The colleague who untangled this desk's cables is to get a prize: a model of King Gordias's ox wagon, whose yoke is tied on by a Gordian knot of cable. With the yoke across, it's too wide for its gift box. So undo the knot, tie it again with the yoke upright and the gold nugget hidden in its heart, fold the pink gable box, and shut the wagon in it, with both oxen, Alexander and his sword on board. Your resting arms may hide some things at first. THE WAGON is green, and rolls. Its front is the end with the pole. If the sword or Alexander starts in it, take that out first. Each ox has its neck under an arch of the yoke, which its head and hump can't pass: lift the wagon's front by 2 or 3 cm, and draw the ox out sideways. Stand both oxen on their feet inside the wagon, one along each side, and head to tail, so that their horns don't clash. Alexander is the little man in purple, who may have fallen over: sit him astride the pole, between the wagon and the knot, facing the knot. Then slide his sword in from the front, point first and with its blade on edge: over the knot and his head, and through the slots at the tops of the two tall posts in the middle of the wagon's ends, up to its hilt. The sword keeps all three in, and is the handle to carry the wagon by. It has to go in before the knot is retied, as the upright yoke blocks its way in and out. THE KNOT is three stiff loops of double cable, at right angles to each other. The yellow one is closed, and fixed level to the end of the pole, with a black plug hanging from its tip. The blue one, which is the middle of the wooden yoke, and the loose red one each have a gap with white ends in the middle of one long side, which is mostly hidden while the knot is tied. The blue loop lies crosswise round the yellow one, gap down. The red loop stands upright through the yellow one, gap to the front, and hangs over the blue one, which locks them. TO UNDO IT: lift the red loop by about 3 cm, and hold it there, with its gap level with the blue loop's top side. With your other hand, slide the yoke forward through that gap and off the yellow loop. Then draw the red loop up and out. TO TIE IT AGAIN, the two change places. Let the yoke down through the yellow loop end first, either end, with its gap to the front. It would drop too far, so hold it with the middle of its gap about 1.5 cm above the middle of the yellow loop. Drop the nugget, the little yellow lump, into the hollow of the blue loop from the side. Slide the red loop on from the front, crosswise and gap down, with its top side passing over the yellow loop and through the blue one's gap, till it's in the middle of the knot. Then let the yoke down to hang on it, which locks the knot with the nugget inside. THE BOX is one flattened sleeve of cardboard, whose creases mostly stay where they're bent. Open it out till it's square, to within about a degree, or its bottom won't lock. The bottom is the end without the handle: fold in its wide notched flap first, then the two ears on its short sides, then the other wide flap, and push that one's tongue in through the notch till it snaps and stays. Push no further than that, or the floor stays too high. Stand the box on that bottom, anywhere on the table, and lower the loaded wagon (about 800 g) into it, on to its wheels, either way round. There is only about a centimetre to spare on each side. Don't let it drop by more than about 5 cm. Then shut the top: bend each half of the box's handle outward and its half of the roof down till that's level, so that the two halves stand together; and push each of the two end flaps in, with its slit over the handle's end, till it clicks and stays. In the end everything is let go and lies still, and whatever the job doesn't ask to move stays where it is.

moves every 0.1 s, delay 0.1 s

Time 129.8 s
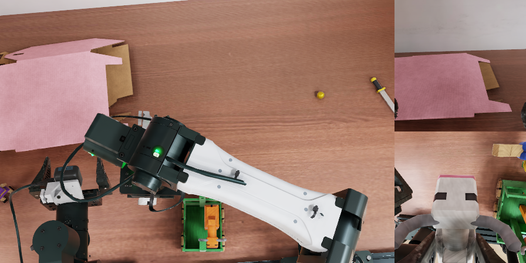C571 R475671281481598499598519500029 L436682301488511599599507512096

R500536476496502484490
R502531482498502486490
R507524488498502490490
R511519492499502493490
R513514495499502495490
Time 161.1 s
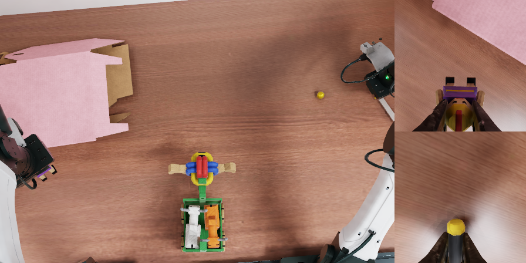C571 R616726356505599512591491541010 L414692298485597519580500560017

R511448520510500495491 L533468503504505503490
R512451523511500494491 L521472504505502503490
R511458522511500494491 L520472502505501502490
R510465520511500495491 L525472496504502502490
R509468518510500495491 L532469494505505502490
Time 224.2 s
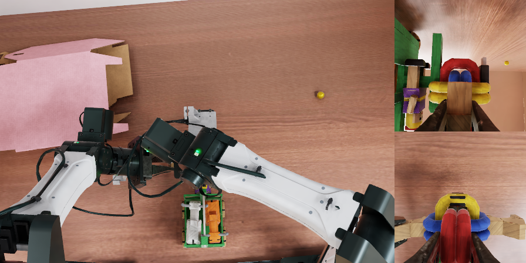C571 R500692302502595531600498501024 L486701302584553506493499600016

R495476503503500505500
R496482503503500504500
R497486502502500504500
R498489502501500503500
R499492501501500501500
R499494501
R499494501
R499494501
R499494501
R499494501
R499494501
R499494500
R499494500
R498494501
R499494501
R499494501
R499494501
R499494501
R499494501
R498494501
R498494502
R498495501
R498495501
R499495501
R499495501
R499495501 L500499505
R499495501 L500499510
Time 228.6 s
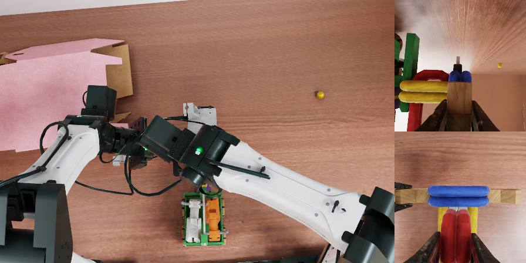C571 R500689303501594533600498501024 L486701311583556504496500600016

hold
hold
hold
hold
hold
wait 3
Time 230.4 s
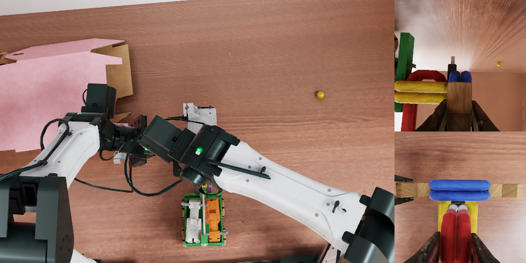C571 R500689302501595532600498501024 L486701313584554504496499600016

R500482501
R500481501
R500480502
R500479503
R500476505
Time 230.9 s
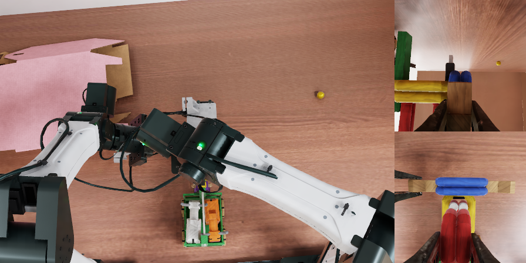C571 R499680302499595532600500502024 L486701313584554504496499600016

R501474507
R502485507
R502498507
R504508505499500495500
R504509505499500495500
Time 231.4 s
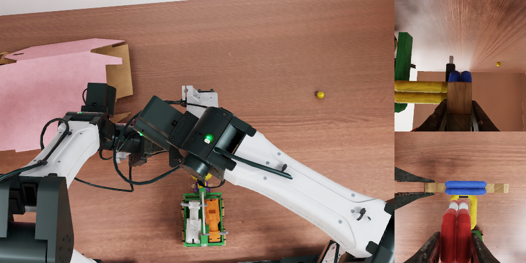C571 R498672302496595532600503501024 L486701313584555504496499600016

R503508505499500495500
R503509505500499495500
R503510505500500495500
R503510505500500495500
R503510505500500495500
R503510505500500495500
R503510505500500495500
R503510505500500495500
R503510505500500495500
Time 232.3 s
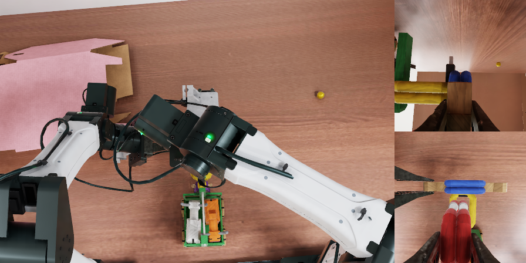C571 R499672302497595532600503502024 L486701313584555504496499600016

R503508505500500496500
R503504504501500497500
R503502502
R502501501
R502501501
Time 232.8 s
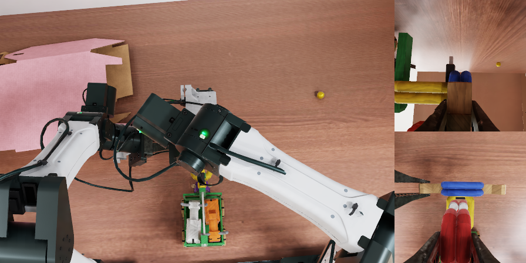C571 R499673303499595531600500502024 L486701313584555504496499600016

R502502501
R502501501
R502502501
R502502501
R502501501
R502502501
R502502501
R502502501
R508501506498507502490 L499499510500500500490
R513501512495514504490 L499499519
R516501515493520507490 L499500516
R514500513492523510490 L499500508
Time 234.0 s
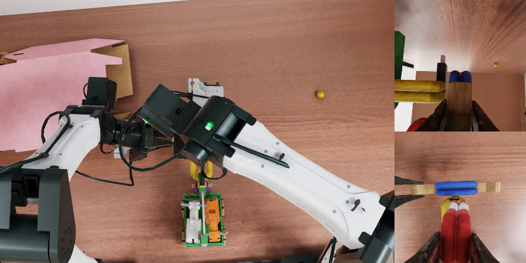C571 R502674307501595530600501494023 L486701317583555503496500600016

R511498511491523512490 L503492505505505505490
R511496511491524513490 L508484508510509511490
R510496511491524513490 L511477512516512515490
R510496510491524513490 L513475510518514516490
R510496509491523513490 L511472508519514517490
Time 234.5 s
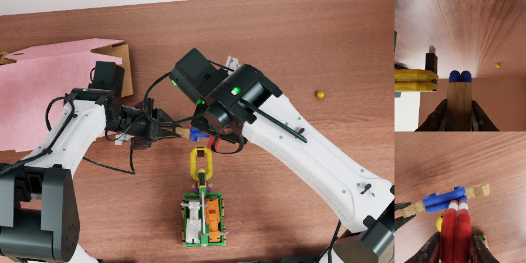C571 R510673314498597522593510464023 L489696320578562500505495600016

R510496509491524513490 L509468508521515518490
R510496509491524513490 L509463505522515517490
R511497510491524513490 L510458503522516516490
R514498512491525512490 L510453499522517514490
R517498515492526510490 L512449495522518512490
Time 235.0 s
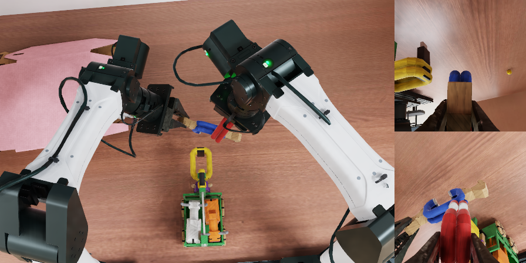C571 R516671317487598512576518437023 L492688322559581500526481595016

R520499518493526508490 L514445490522520510490
R522500520494527506490 L515440485522521508490
R520500517493526508490 L515437486524521507490
R514497512492524511490 L509440488524519509490
R512491510493524513490 L500457489522516514490
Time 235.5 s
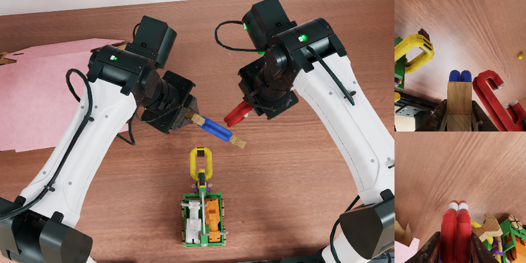C571 R527670325482598509546517413023 L498667317545589506554467578016

R511490509493524514490 L497470491521515517490
R511497509492524514490 L496484494520515518490
R511503510491523514490 L495491496520516519490
R509518510491521514490 L493494497518514518490
R506531509492519513490 L492495498517512516490
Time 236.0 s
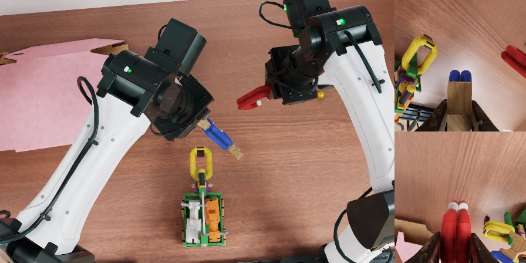C571 R535669331473596511518516403023 L500663312532594514573466559016

R505540505491516512490 L491495498516511515490
R506541499490515511490 L492496497515511514490
R507541497491515511490 L493497498514510514490
R508542495491516511490 L493499499513510515490
R503528493493511509490 L492498500511507511490
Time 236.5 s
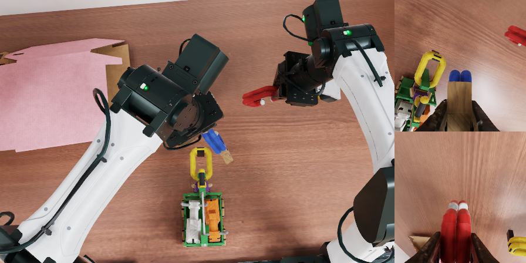C571 R541685336466593513496512401023 L501662310520595524586471543016

R503527491493511510490 L492497500511507511490
R504531491494512511490 L492496499512508512490
R509538487493515511490 L494495498514510513490
R504525487493511509490 L493495499512507510490
R499525488494508508490 L492494500513508513490
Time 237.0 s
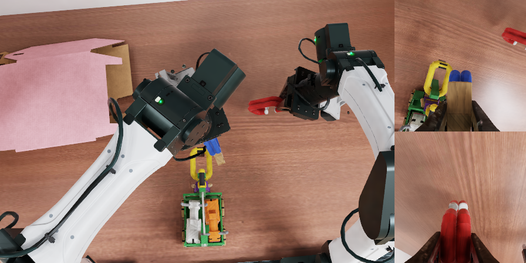C571 R547701334461591514477505403023 L501663309511594532594479529016

R496527492497506508490 L493493499514509514490
R496526489496505507490 L494494499513509513490
R497525487494504506490 L493492499515510514490
R496523490495504506490 L492490500517511516490
R496518491495503506490 L492490500514508513490
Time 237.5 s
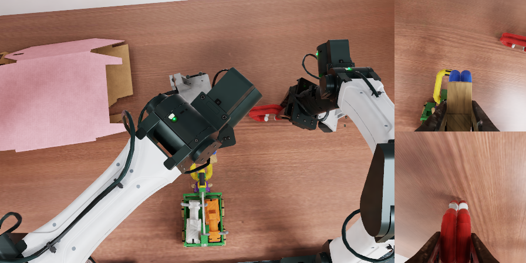C571 R548709334458589517472505404023 L502662307503591542599490513016

R495512490495502505490 L491495497511505511490
R494507491496501505490 L490499495510503508490
R494507491496501504490 L492501492509503507490
R494507491496501504490 L492500493508502505490
R495507491496501504490 L492499496507501504490
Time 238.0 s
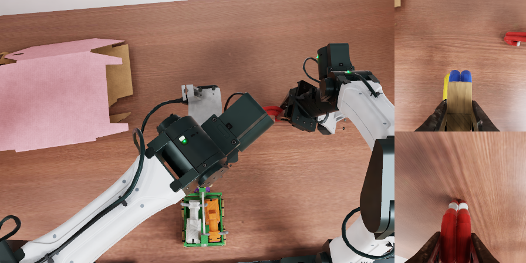C571 R548710334458589517471504404023 L502664303499588548600498506016

R495507491496501504490 L493499497507501504490
R495507491496501504490 L493499496507501504490
R495507491496501504490 L494500495507501504490
R495507491496501504490 L494499496507500503490
R495506491496501503490 L493497499506499502490
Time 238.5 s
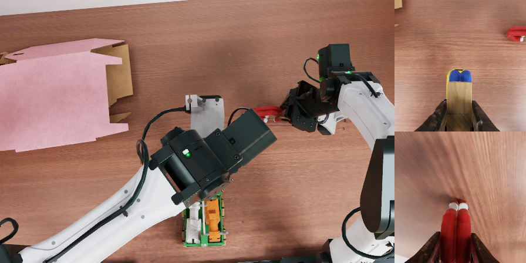C571 R548710334456588517471504404023 L502665301498587550600501503016

R495506492496500502490 L493496501506499502490
R497505493 L493495502506498501490
R498505494 L493496502506498501490
R499505495 L493496502505498501490
R499505495 L493496501505499501490
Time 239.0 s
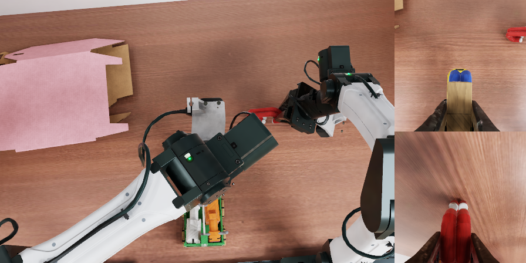C571 R547711333454587516470502405023 L502666301497586550600502503016

R499505495 L493496501505499501490
R499505495 L493495501505499501490
R499505495 L494495502505499501490
R499505495 L494496502505499501490
R499504495 L494496502505499501490
R500504496 L494496502505499501490
R500504497 L494496502505499501490
R500504497 L494496502505499501490
R500504497 L494496501504499501490
R501504497 L496497501503499501490
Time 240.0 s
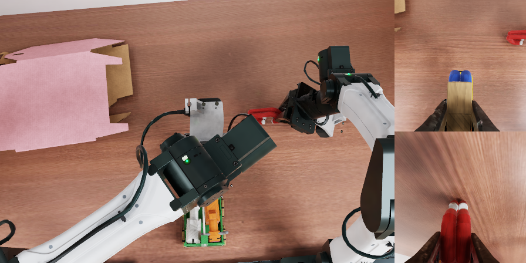C571 R547711333454587516470501405023 L501665301497585553600502503016

R500504497 L498499501
R500504497
R500504497
R500504497
R500504497
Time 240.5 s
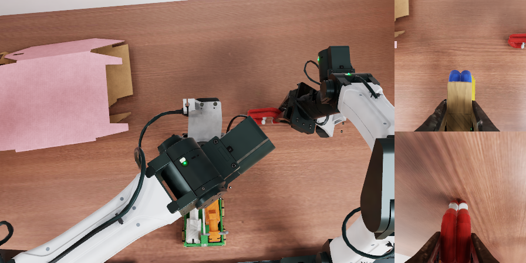C571 R547711333454587516470501405023 L500665301496584554600503504016

R502511497499500499508
R504518496
R504517495
R505520495498499498508
R505523495497499497500
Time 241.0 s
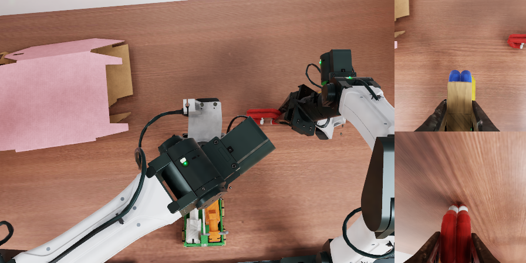C571 R547714332451586516469500405024 L500665301495584554600503504016

R506521496498499497500
R505508502502499497500
R506502506504499497500
R506502507504499497500
R507504507504499497500
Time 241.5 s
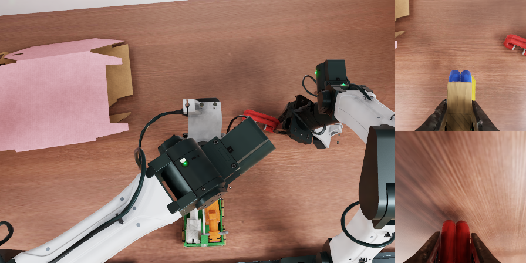C571 R547721329452587511469495405024 L500665301495584554600503504016

R507505507504499497500
R507504507504499497500
R507502507504499497500
R507500507504499497500
R507500507504499497500
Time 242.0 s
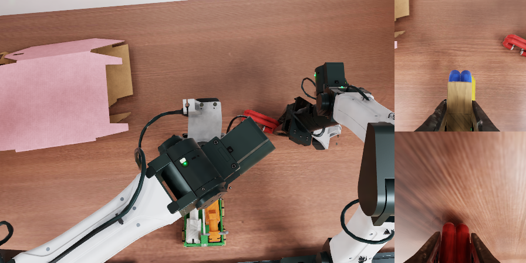C571 R547723329451587512470496405024 L500665301496584554600503504016

R507500507504499497500
R507500507503500497500
R507500507503500497500
R507500508503500497500
R507500507503500497500
R507500507503500496500
R507500508503500496500
R507500507503500497500
R507500508503500497500
R507500508503500497500
R507500508503500497500
R505500506503500497500
R502500502501500499500
R500500500500500500500
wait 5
R500500500500500500527
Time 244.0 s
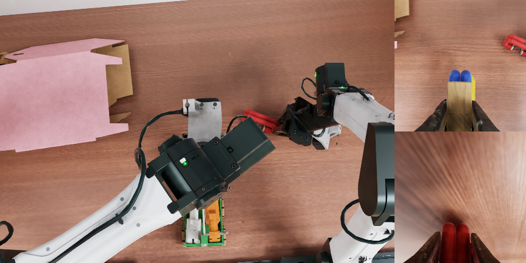C571 R547723329451586512470496405024 L500665301496584554600503504016

R500500500500500500527
R500496503502500500513
R500491508504500500500
R500490508504500500500
R499490509504500500500
